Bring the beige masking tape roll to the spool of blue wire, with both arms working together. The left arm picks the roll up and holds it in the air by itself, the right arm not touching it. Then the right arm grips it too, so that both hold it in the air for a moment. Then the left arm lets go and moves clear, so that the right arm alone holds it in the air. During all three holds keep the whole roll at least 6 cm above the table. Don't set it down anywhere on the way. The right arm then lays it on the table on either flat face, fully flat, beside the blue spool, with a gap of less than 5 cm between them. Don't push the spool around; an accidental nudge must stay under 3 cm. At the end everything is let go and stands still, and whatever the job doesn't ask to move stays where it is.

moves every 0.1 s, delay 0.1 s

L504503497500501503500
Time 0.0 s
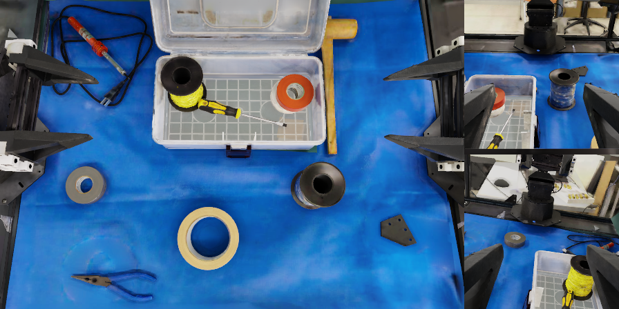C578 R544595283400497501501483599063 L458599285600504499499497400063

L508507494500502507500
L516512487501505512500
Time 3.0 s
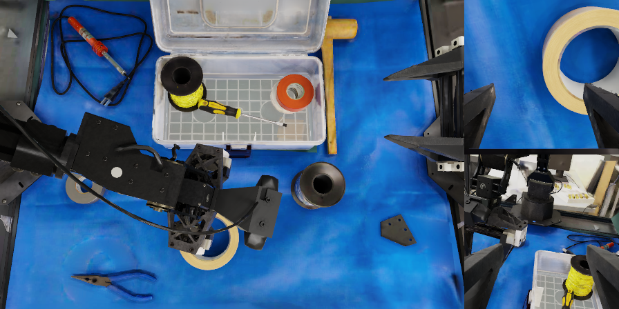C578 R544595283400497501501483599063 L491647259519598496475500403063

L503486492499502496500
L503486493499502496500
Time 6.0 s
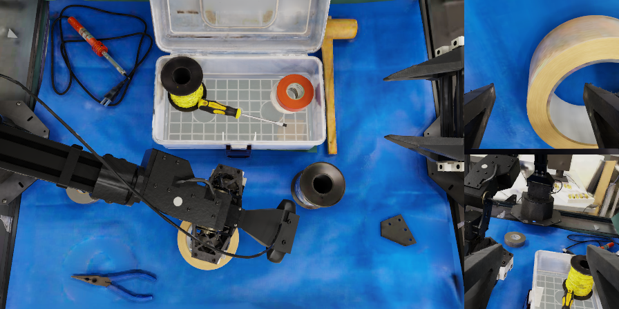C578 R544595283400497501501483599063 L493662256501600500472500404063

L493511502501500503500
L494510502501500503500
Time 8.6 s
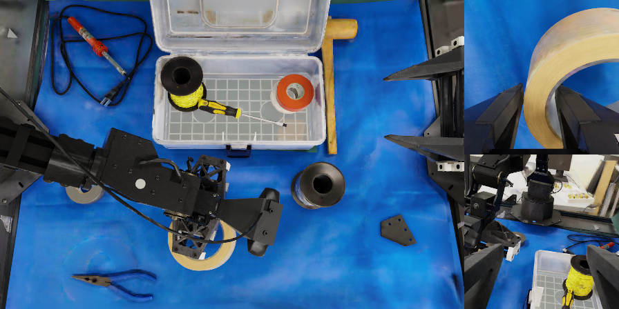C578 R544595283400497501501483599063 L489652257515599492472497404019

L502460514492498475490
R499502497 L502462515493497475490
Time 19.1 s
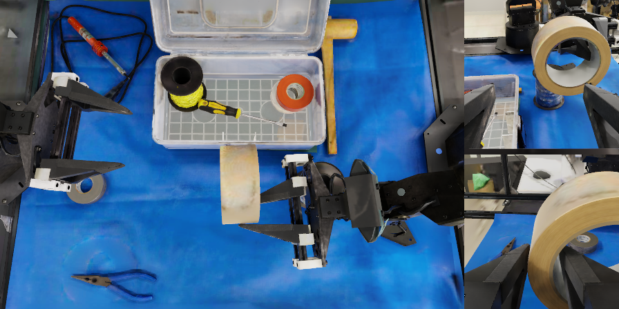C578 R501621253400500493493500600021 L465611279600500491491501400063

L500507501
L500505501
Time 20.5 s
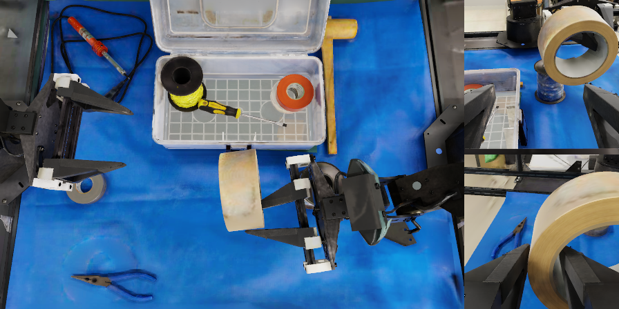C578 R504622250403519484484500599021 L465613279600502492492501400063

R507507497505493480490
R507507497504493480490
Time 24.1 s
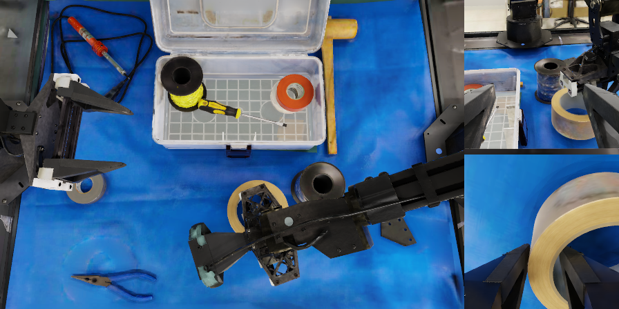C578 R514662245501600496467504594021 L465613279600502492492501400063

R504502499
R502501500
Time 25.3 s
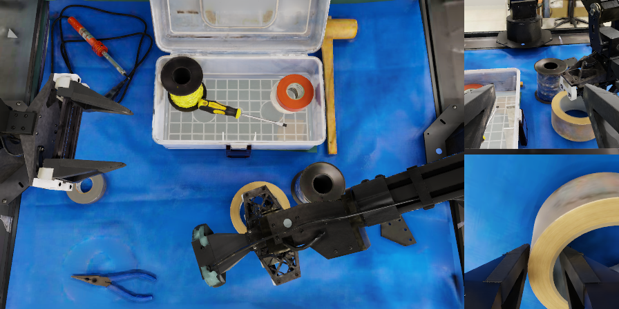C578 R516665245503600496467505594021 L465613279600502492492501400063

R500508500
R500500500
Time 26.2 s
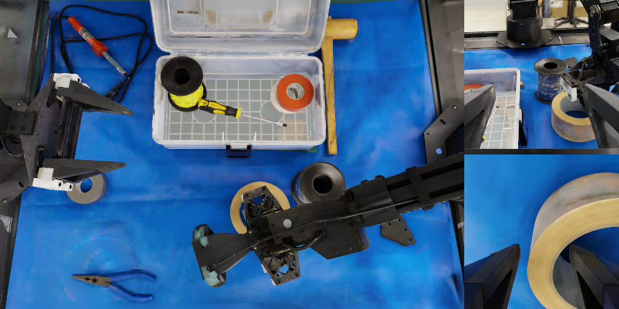C578 R515666245503600496467505594038 L465613279600502492492501400063

hold
hold
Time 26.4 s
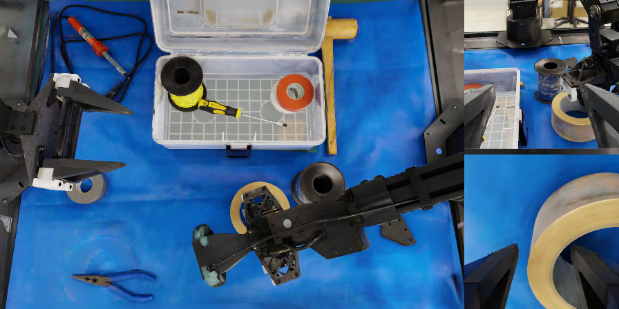C578 R515666245503600496467505594039 L464613279600502492492501400063

hold
R500494500
R500488500
R500475501
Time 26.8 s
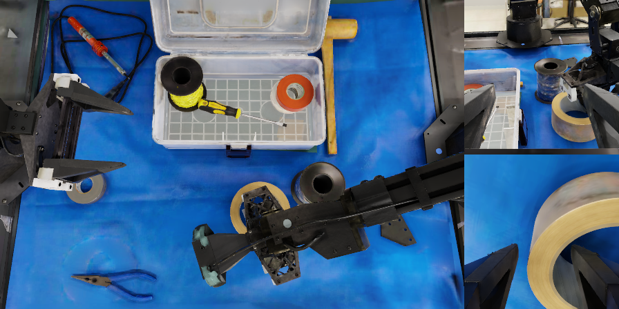C578 R516666245504600496467505594039 L465613279600502492492501400063

R498461501
R499450502499501504505
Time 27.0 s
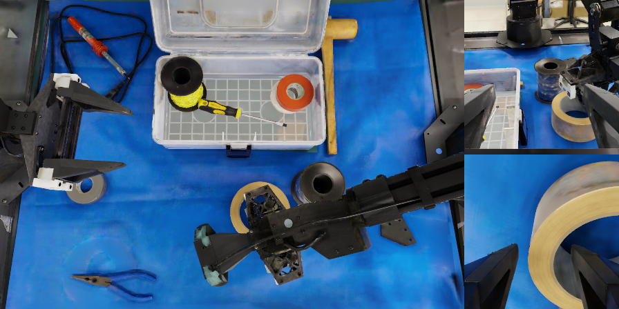C578 R517662246506600497467505594039 L465613279600502492492501400063

R501445503498501507505
R507446505498501512515
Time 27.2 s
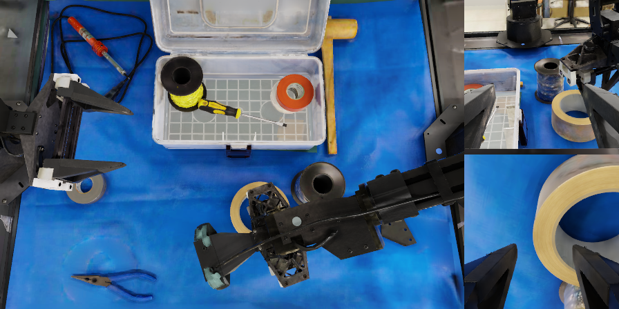C578 R518654246503600496467505594043 L465613279600502492492501400063

R514450506498500516513
R517463507498500515514
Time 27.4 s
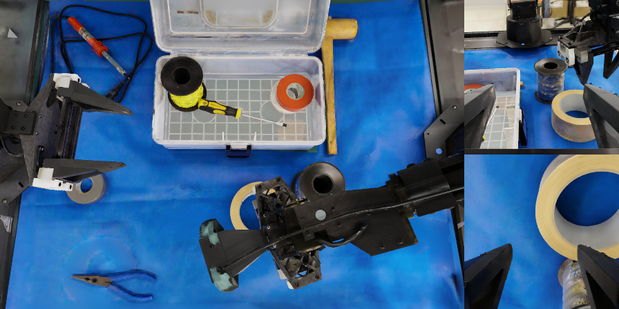C578 R520645247495600495467503594055 L465613279600502492492501400063

R518473505498500513508
R511486503499500508504
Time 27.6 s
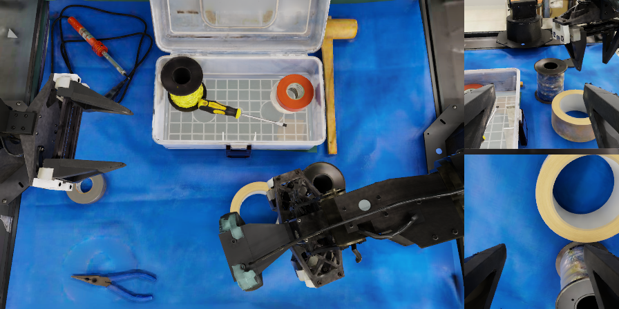C578 R523641248489599494466502594060 L465613279600502492492501400063

R504493501500500504500
R501497500
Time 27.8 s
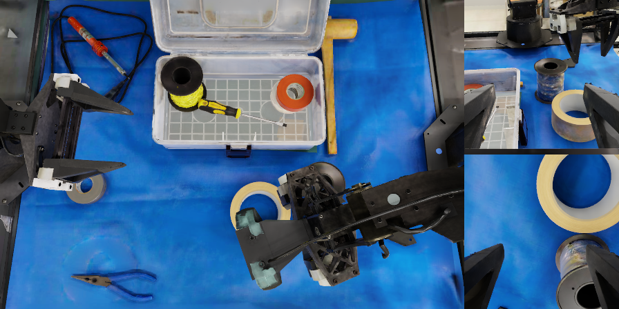C578 R524639248485599494466501594062 L465613279600502492492501400063

R500497500
R500497500
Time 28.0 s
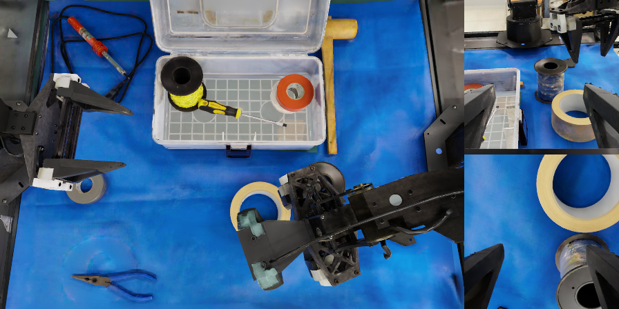C578 R525639248484599494466501594062 L465613279600502492492501400063

R499497500
R499497500
hold
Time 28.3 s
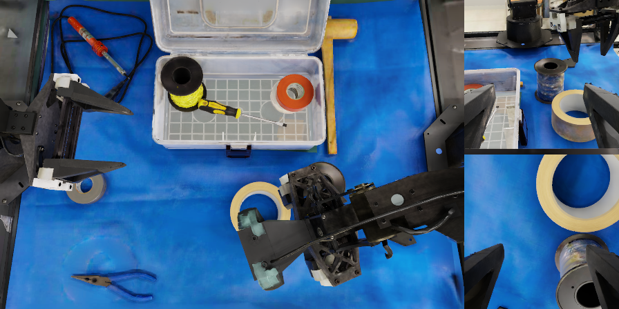C578 R525639248484598494466500594062 L464613279600502492492501400063

hold
hold
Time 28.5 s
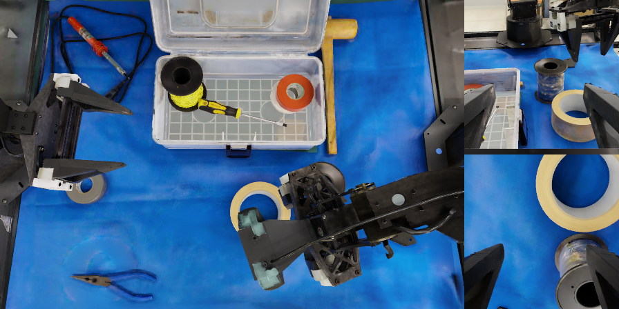C578 R525638248484598494467500594062 L464613279600502492492501400063

hold
hold
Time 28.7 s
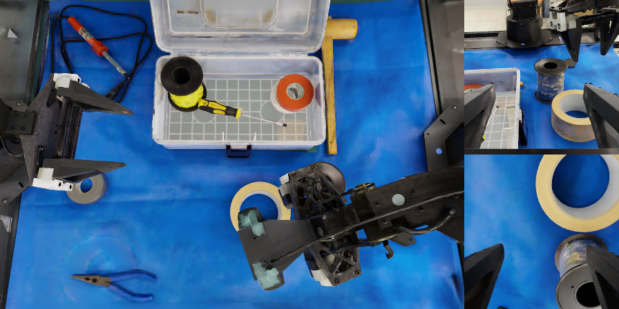C578 R525638248484598494467500594062 L464613279600502492492501400063

hold
hold
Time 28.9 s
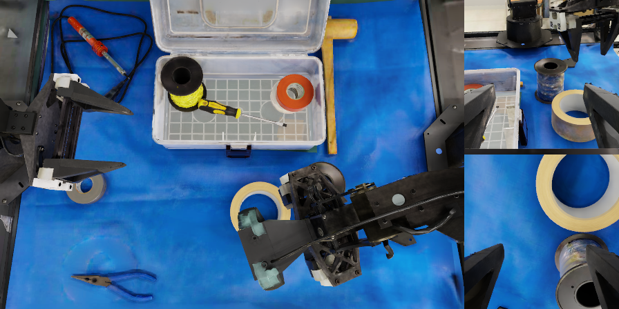C578 R525638248484598494467500594062 L464613279600502492492501400063

hold
hold
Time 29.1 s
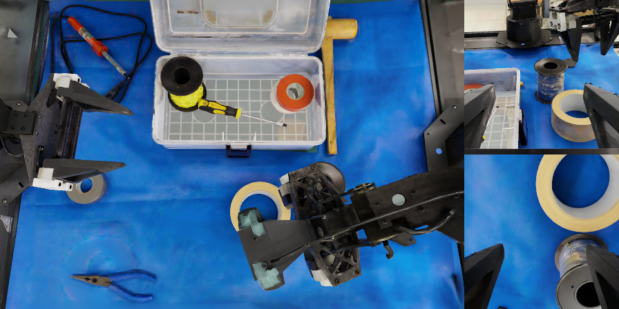C578 R525638248484598494466500594062 L464613279600502492492501400063

hold
hold
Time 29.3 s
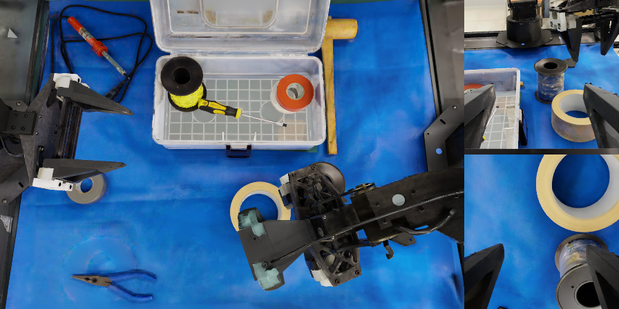C578 R525638248484598494466500594062 L464613279600502492492501400063

hold
hold
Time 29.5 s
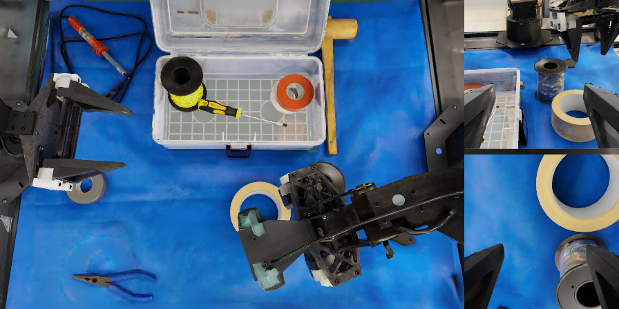C578 R525638248484598494466500594062 L464613279600502492492501400063

done
